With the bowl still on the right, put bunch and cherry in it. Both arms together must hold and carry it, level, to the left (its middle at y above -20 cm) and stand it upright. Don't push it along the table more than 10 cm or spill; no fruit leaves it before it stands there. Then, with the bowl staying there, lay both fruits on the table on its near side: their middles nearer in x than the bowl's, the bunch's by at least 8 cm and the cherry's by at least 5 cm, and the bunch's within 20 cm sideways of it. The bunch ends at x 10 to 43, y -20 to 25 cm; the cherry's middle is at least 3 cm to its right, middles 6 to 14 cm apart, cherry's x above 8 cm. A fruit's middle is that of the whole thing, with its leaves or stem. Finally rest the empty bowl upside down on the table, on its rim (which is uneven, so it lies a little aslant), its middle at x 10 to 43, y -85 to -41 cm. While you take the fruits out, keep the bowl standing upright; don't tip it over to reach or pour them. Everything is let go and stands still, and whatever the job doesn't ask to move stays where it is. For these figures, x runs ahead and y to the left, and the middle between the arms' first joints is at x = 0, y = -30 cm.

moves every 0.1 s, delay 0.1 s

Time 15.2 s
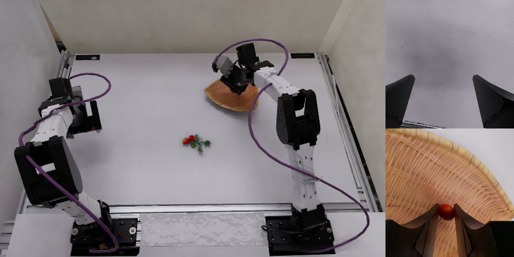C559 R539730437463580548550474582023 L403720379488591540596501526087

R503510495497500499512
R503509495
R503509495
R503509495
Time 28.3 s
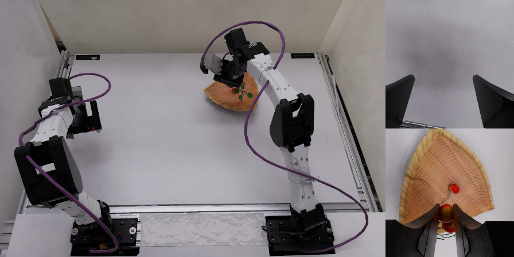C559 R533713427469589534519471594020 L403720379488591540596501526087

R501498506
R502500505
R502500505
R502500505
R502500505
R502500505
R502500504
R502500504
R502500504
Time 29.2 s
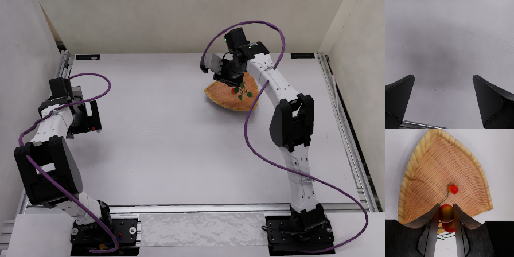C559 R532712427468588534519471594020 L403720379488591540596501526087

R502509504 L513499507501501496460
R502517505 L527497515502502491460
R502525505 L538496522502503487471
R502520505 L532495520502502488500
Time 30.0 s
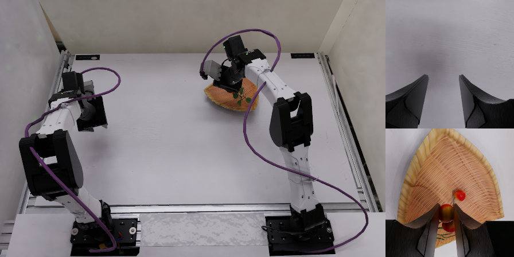C559 R533723427469590532519473594020 L418720387503591542597488520047

R501500507504501502490 L535493520503501485500
R501499507504501502490 L536491523504501485500
R502500506504501501490 L542490528504502483500
R502501504503501501490 L535491524504502486500
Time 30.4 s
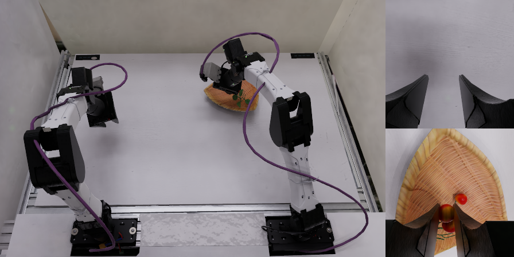C559 R532724428469589533519471594019 L428720391514590542596477518047

R503500503502501501517 L536490526505502485500
R503498503502501501517 L537490527505501485500
R503497503502501501514 L542489532506501483500
R503497503 L534489528506501486500
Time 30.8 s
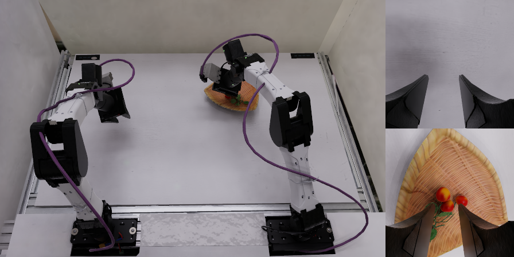C559 R532725428469589533519471594035 L438720396525587542593466516047

R503487503502503502513 L537489527505502485500
R504478503501504503513 L538488528505502484500
R504469503500505504509 L542488533506502482500
R504470503501505504500 L534490527506502485500
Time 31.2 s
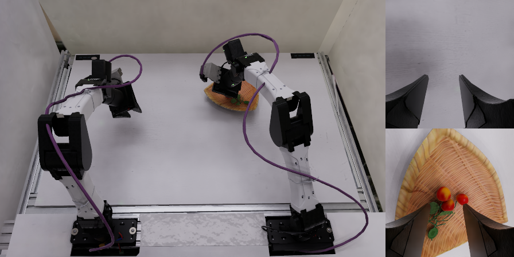C559 R532722428468588534520471594048 L448720402535583543589456513047

R507479501498508506500 L537489526505503485500
R511492495493511507500 L539487528506503484500
R513492495492514510500 L544486533507503482500
R510491498494512508500 L535488526506502485500
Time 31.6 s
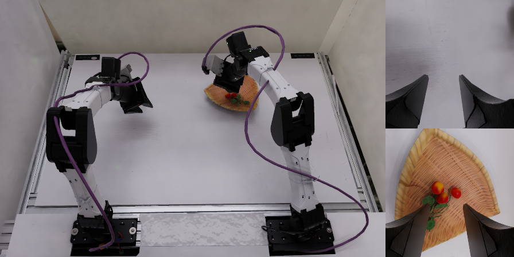C559 R534717429466587535527474593048 L458720408545578544584446510047

R510494498494512509500 L537488525505503484500
R509494497494513510500 L539485528505503483500
R509495497493514511500 L544484534507503481500
R508495498494512509500 L535485527506503485500
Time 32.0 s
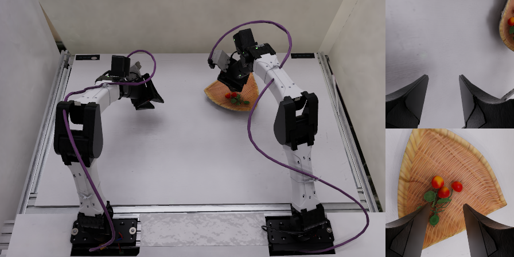C559 R537716429463587534538481590048 L468721414555571544577437507047

R510495497494512509500 L537486524505503484500
R509495497494513510500 L539484525505504483500
R510494497494514512500 L544483531507504481500
R508494497495512509500 L535485525506504485500
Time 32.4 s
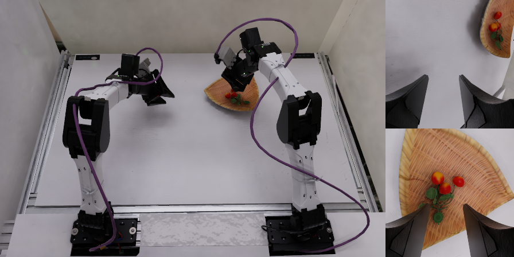C559 R540716429460586533549490587048 L479721420564564544569428504047

R509494497495512510500 L535488524505504484500
R509490499496512511500 L538488525506504483500
R509490498495514512500 L544489529507505481500
R508488500497511510500 L534490522506504485500
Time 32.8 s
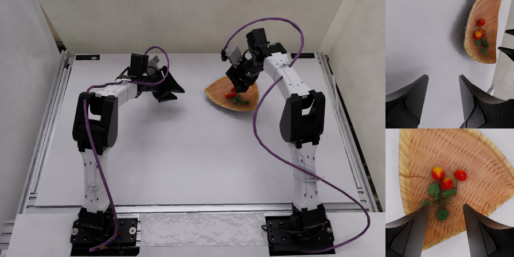C559 R543718427458585530558500581048 L489723426571555544560420501047

R508486501498512510500 L533493521506505484500
R507485501498512511500 L535494522506505483500
R508486500497514512500 L540496527508505481500
R507483501499511510500 L530496521506504485500
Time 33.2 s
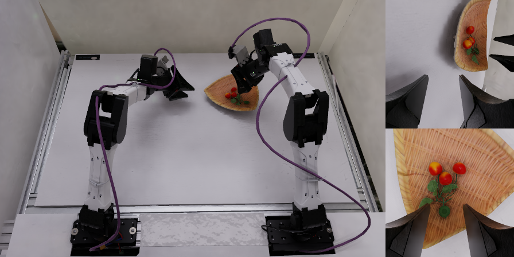C559 R546719427455584530566509574048 L499726431578545543551414498047

R511481502499514512500 L519492512505504489500
R512478502498516514500 L510482506505503492500
R515479501496520516500 L506474507507503493500
R517478502495522517500 L504476508507502495500
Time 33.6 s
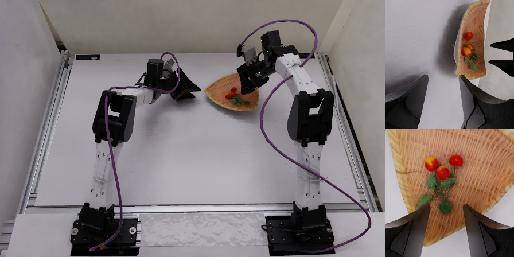C559 R551720426452582530575520563048 L503730432581541541546411499047

R518479502495522518500 L503479506506502495500
R516479502495522518500 L503480506505502496500
R514480502495522519500 L503480506505502496500
R513479503495522519500 L503481505505503496500
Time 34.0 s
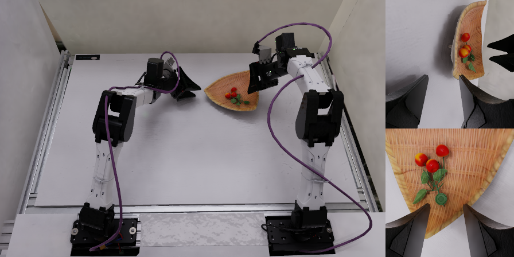C559 R558720426448579533583537543048 L503729433581540542545411498047

R513480503495522519500 L503481505505503496500
R513480504495521518500 L502482504505502496500
R513481503495521518500 L502483504504502496500
R513481504496522518500 L502484504504502496500
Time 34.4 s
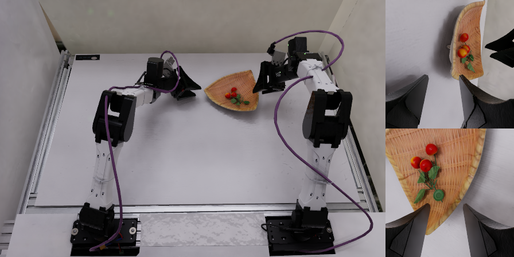C559 R563721426444574537583552521048 L503729433582540542545411497047

R513483503495522518500 L502484504504502497500
R513483504496522518500 L502484504504502497500
R510485506497521517500 L502484504504502497500
R508487506498519515500 L502484504504502497500
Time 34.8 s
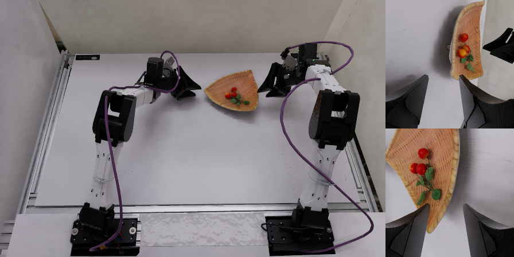C559 R568723425442570541576565497048 L503729433582540542545411497047

R505487506499516513500 L502484504504502497500
R504486507501513512500 L502484504504502497500
R504485507502512510500 L502485504504502497500
R505485506502512510500 L501488503503502497500
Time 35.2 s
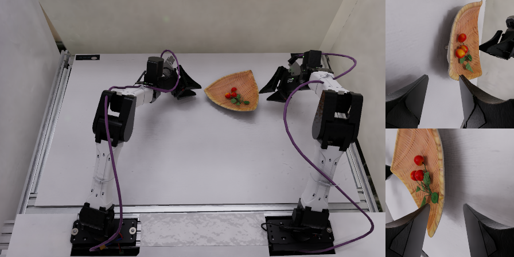C559 R569726425441567545568571482048 L504727434583538542544410496047

R505485506502511509500 L500492502502501498500
R504483506503509507500 L499495501
R503481506504506505500 L499496501
R502480505505504503500 L499496502
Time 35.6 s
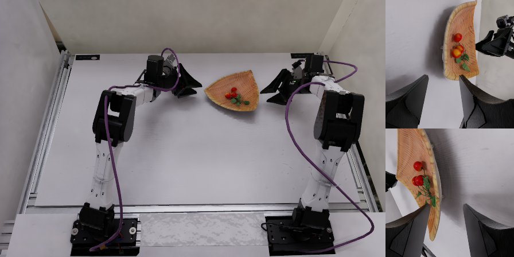C559 R570727425442566548562574474048 L504726434583537541543410494047

R501480504505502502500 L498496502
R501481503505502502500 L498496502
R501481502505501502500 L498496502
R501481502505501501500 L499496502
